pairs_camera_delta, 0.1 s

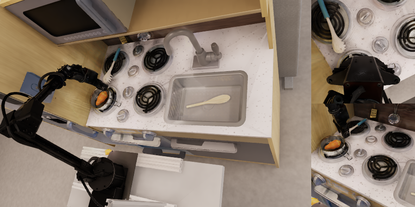R -201 -70 898, 56 20 81, 68 46 -58, 39. Camera 767, -46 -36 -81

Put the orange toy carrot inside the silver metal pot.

position x=+4 y=-7 z=+0 rotation rx=-0.5 ry=+0.2 rz=+0.7 grip=+1
